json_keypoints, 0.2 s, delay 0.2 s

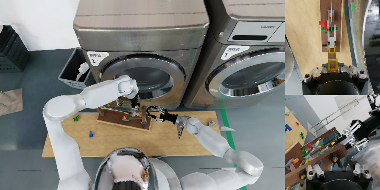R 487 -82 426, 42 90 -11, 50 -12 86, 68. L 503 -7 433, -6 -22 -97, 98 -19 -1, 26. Camera 41 -41 1491, 47 1 -88, -3 -100 -2
{"right": {"points": [436.2, -190.3, 439.6, 464.7, -76.9, 388.0, 508.7, -87.8, 463.8]}, "left": {"points": [509.6, 19.1, 549.9, 525.5, -11.4, 432.7, 480.5, -2.7, 433.3]}}

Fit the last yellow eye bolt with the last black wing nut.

{"right": {"points": [433.2, -185.1, 431.1, 477.0, -74.6, 383.5, 496.9, -81.1, 470.3]}, "left": {"points": [509.7, 19.2, 549.9, 512.9, -8.9, 432.8, 493.2, -5.1, 433.1]}}
